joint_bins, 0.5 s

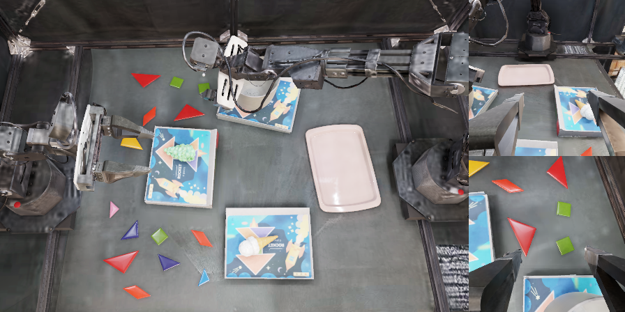R joints -20 19 4 -11 24 -2, 215 71 146, 30 61 -73, 95 -24 19, 60. L joints -1 -53 71 1 -11 -6, -9 170 270, -4 -99 -13, -99 3 10, 62. Camera -279 25 918, 37 -1 -93, -3 -100 0

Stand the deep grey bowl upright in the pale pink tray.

104 128 98 158 218 119 165 103 156 105 120 181 103 255
